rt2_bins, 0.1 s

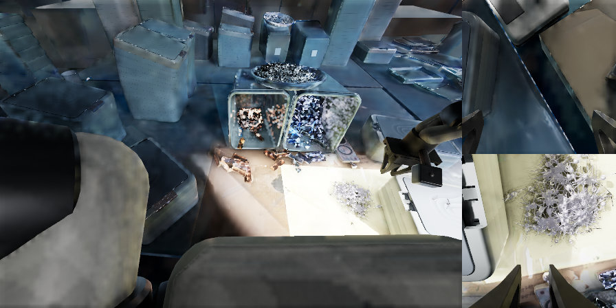R 363 -388 130, -1 0 -100, 33 94 0, 22. L 194 480 302, -21 -31 -93, -82 58 0, 89. Base. Camera 64 61 531, 68 0 -73, -1 -100 -1

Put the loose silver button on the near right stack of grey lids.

0 135 139 127 129 127 135 188 128 128 128 128 128 128 2 128 128 128
